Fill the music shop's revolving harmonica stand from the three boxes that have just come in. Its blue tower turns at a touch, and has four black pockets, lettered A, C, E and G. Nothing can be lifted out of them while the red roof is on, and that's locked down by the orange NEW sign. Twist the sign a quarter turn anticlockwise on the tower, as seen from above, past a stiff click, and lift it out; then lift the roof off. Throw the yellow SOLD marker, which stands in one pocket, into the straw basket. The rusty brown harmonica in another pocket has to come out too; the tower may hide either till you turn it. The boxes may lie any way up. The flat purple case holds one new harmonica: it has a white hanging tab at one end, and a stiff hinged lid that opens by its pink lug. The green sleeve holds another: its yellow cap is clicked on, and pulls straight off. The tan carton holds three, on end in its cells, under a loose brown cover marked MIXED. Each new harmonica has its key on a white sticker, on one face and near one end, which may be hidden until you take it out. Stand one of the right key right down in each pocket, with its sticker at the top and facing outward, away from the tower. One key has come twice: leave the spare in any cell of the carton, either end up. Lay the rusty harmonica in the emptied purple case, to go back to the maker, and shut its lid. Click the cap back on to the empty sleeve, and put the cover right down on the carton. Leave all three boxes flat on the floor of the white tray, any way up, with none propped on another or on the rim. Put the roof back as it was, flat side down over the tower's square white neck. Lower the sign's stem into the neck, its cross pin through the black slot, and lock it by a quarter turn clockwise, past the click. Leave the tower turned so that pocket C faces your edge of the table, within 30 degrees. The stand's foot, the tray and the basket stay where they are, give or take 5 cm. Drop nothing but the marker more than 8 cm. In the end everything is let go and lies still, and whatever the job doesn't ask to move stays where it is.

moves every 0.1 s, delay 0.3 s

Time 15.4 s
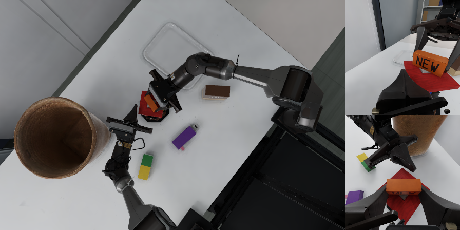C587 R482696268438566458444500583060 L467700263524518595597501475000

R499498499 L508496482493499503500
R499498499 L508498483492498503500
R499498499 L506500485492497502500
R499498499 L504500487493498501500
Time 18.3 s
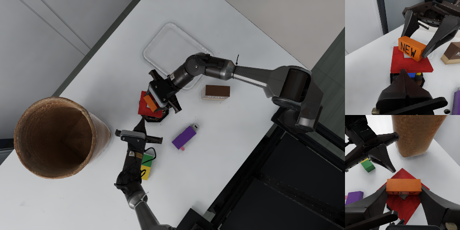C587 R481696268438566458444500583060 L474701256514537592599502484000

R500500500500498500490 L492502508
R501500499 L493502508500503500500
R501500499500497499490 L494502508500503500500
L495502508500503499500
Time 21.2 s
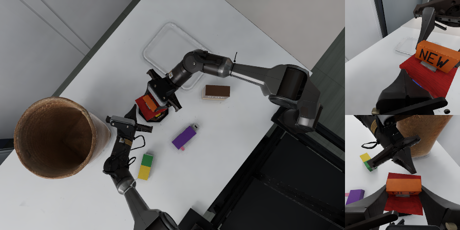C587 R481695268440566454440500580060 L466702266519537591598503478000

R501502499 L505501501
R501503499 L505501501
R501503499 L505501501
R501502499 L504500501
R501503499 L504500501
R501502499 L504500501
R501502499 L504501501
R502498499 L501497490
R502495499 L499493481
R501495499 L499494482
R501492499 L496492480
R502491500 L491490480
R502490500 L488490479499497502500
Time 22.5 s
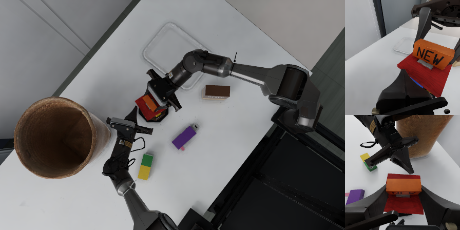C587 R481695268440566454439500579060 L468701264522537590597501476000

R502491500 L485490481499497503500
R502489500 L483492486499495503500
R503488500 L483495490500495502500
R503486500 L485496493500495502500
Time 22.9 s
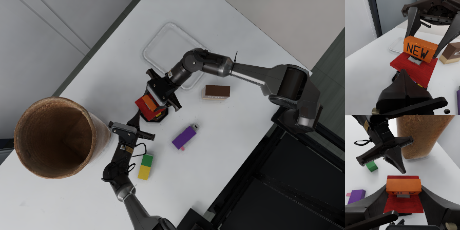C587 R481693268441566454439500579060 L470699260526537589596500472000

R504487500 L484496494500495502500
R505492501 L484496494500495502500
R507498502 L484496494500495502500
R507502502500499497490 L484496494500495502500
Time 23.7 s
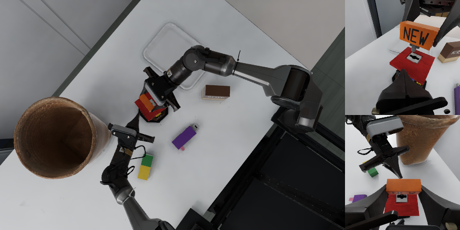C587 R479685267438563454439499579060 L470699258526537589596500472000

R507507504501500496490 L483496494500494502500
R507507504501500496490 L483496494500495503500
R507508503501500497490 L483496495500494502500
R507508503501500497490 L483496495500494502500
R507508503501500496490 L483496495500494502500
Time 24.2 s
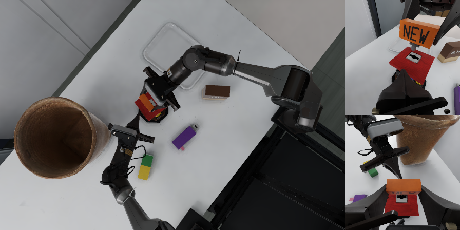C587 R479684267438563454439498579060 L470699258526537589596500472000

R508509503500500496490 L483496494500494502500
R508508503500500496490 L483496494500494502500
R507508503501500497490 L483496495500494502500
R507508503501500497490 L483496495500494502500
R507508503500500496490 L483495495500494502500
R523508504503500494490 L482496495500494502500
R538508505505499491490 L483495495500494502500
R548508506508499490490 L483495495500494503500
R541509507507499491490 L483496495500494503500
R542511511507500490490 L482496495500494502500
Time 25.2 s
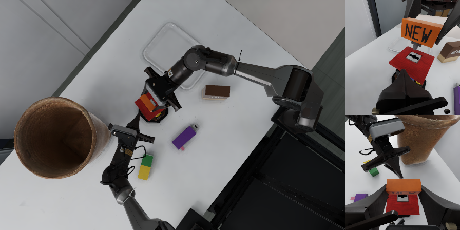C587 R482684267439565454439498579060 L470699258527537589596500472000

R546513513508500488490 L482496495500494502500
R552513514509500487490 L483495495500494502500
R543512512507500489490 L483495495500494503500
R544513513507500488490 L482496495500494503500
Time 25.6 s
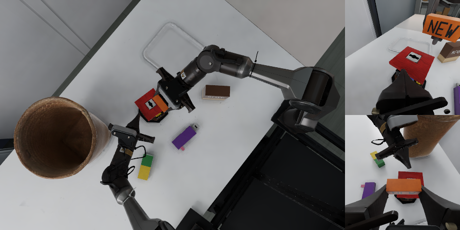C587 R493683267444572458437496577060 L470699258527537589596500472000

R547515515508500487490 L483496495500494502500
R553516517510500486490 L483495495500494502500
R544515515508500488490 L482495495500494502500
R544515516508500487490 L482496495500494502500
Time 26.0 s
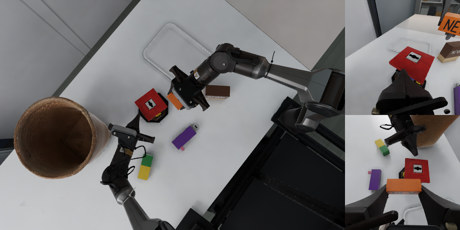C587 R505683269451579464435494576060 L470699258527537589596500472000

R547517518509500486490 L483496495500494503500
R553518520510500485490 L483495495500495503500
R544516518509501487490 L483495495500494502500
R544517519509501486490 L483496495500494502500
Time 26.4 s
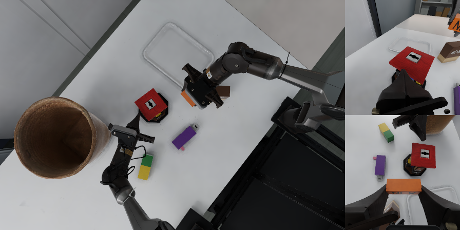C587 R517685272459586471433493574060 L470699258527537589596500472000

R546518521510501485490 L483496495500494503500
R552520524512500484490 L482495495500494503500
R541517519509501487490 L483496495500494502500
R541517520509501486490 L483496495500494502500
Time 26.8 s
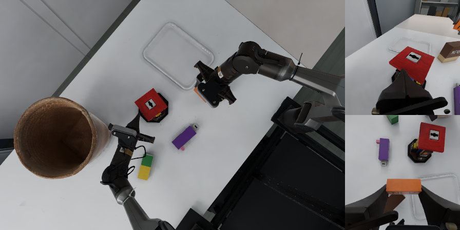C587 R528687277468592479431492572060 L470699258527537589596500472000

R543519523510501485490 L483495495500494502500
R548520526512500484490 L483495495500494502500
R550522530513500482490 L482496495500494502500
R550522532513500482490 L482495495500494503500
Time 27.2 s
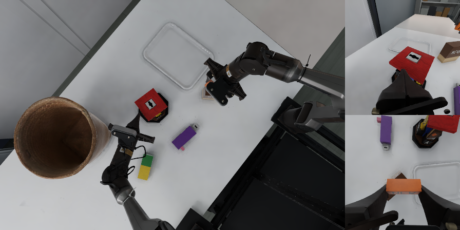C587 R538690282477597489429491570060 L470699258527537589596500472000

R546521530513501483490 L483495495500494503500
R545522532513500483490 L483496495500494502500
R544522534514500483490 L482496495500494502500
R540521532513500484490 L482496495500494502500
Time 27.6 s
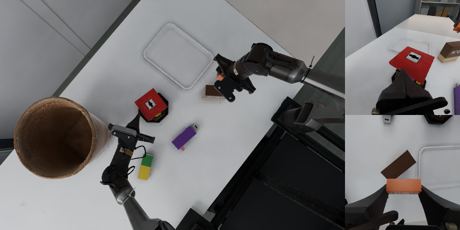C587 R549694290491600502426492567060 L470699258527537589596500472000

R537523535514500484490 L483495495500494502500
R536525537514500483490 L483495495500494503500
R534525536513500483490 L483496495500494503500
R532527537513500483490 L483496495500494503500
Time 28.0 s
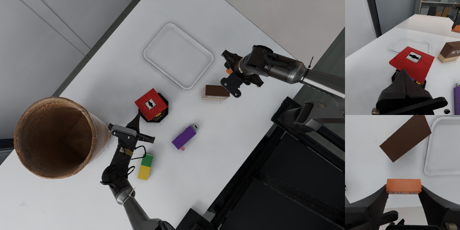C587 R559699298504599516424493564060 L470699258527537589596500472000

R529528539514500483490 L483496495500494502500
R527527538513500484490 L483496495500494502500
R524527539513500484490 L483495495500494502500
R521526538512499484490 L482495495500494502500
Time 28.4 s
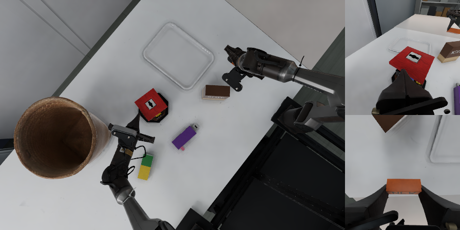C587 R566705309517594529422495562060 L470699258527537589596500472000

R519525535511499485490 L482495495500494502500
R517521530510499487490 L483495495500494503500
R514513521507500491490 L482495495500494503500
R511512516505500493490 L482496495500494503500
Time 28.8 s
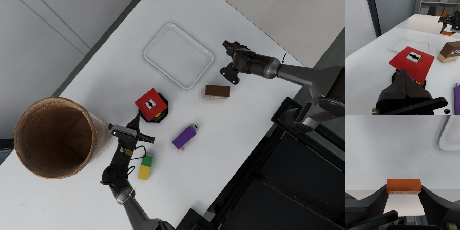C587 R569713320528586542421496561060 L470699258527537589596500472000

R510513514504500494490 L482495495500494502500
R511514513504500494490 L482496495500494502500
R511513512503500494490 L483495495500494502500
R511511511503500494490 L483495495500494503500
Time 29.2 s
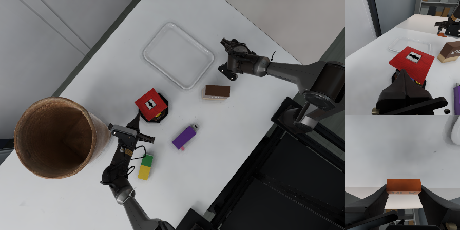C587 R570717326533582547420498560060 L470699258527537589596500472000

R511511511503500494490 L482495495500494503500
R512510511503500494490 L482496495500494502500
R511510510503500495490 L483496495500494502500
R512508509502500495490 L482495495500494502500
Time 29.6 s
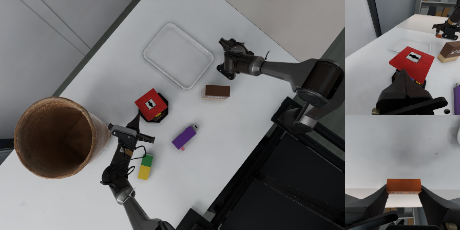C587 R569721328535580549420498560060 L470699258527537589596500472000

R512506507502500495490 L482495495500494502500
R512504506502500496490 L482495495500494502500
R512503505501500496490 L482495495500494503500
R512503505501500496490 L482496495500494503500
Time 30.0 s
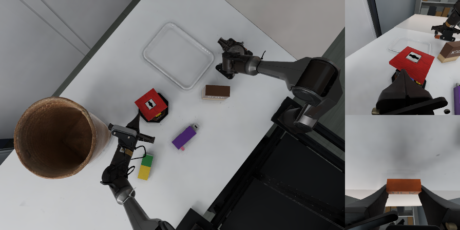C587 R569723329536579550420498560060 L470699258527537589596500472000

R512503505501500495490 L485496496500495502500
R512503504501500495490 L487497497500495502500
R513503504501500495490 L487498497499495502500
R513503504501500495490 L487498497499496502500
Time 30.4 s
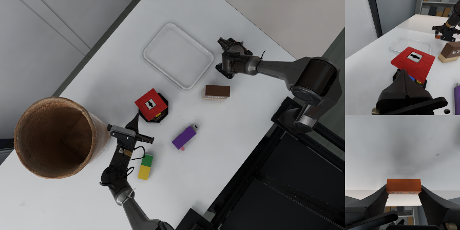C587 R569723330536578551420498560060 L469698258526537589596500472000

R513503504501500495490 L487497497500495502500
R513503504501500495490 L487497497500495502500
R513503504501500495490 L487498497500496502500
R513503504501500495490 L487498497499496502500
R512503503500500496490 L487498497499495502500
R510503501500501497490 L487498497500496502500
R507502499 L487498497500496502500
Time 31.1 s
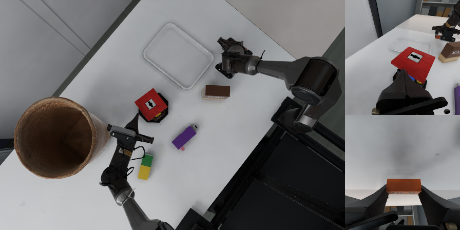C587 R569723330536578551419498559060 L469698258526537589596500472000

R505501499 L487498497500496502500
R505501499 L487498497500496502500
R505501499 L487498497500496502500
R505501499 L489498498499496502500
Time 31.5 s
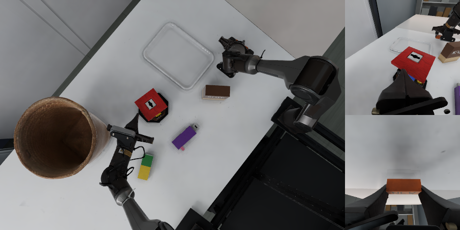C587 R571724331537577552420499560060 L469698258525537590596500472000

R505501499 L493498499500497502500
R504501499 L496497500
R503501499 L498498500
L498499500
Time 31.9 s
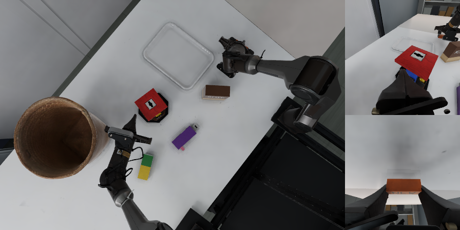C587 R571724331537577552420499560060 L467698257523537590597501475000

L498499499
hold
hold
hold
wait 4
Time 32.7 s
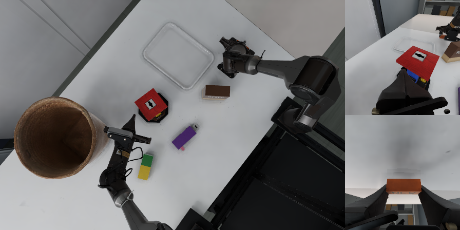C587 R572724331538577551420500560060 L466698257522537590597502476000

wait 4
R500504501
R500507501501499499490
R500509501
R499510501
R497509500
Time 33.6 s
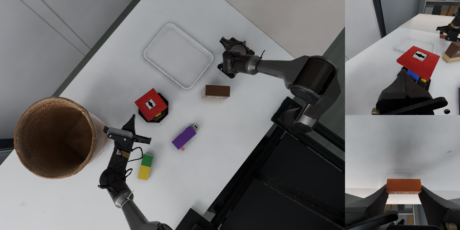C587 R572725331539576551420500560060 L466698257521537590597502476000

R496509500
R495509500
R495507500
R495505499
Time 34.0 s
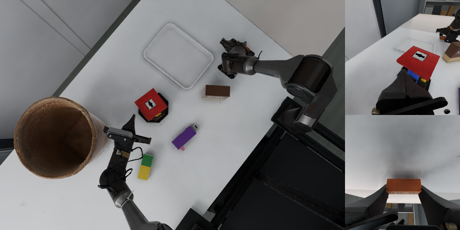C587 R574727331540575552420501560060 L466698257521537590597502476000

R496503499
R496502499
R496502499
R495501499
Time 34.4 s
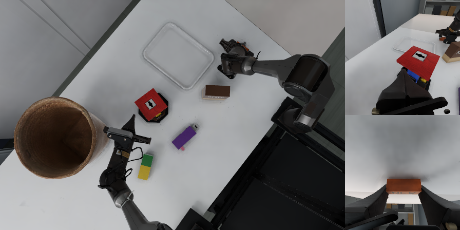C587 R573729331540575552420501560060 L466698257521537590597502476000

R495501499
R496501499
R496501499
R496501499
R496501499
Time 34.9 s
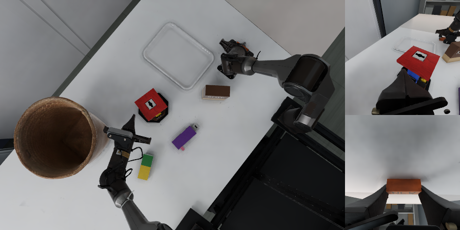C587 R573729331540575552420501560060 L466698257521537590597502476000

R496501499
R497501499
R497501500
R498500500
R498500500
R498500500
R498500500
R498500500
R498500500
R498500500
R498500500
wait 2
R499500500500500500525 L502491513498493501540
R499500500500500500525 L503482525498487502540
R499500500500500500520 L505481527498486502540
L510480529497483500540
